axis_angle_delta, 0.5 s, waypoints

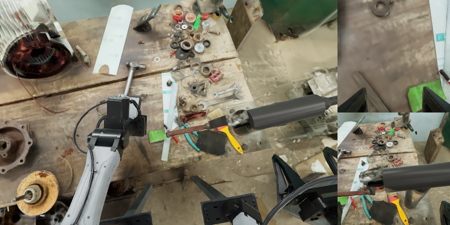R 189 -246 416, 83 0 -55, -2 -100 -3, 98. L 375 91 88, 34 -21 -92, -25 -96 13, 56. Camera 235 -4 757, 22 -4 -97, -16 -99 0

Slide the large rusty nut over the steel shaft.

right position: 0.0 0.0 0.0; gripper: 9.8
left position: 4.8 -21.0 -4.0; rotation: 0.17 -0.22 -0.96 21.5; gripper: 5.6
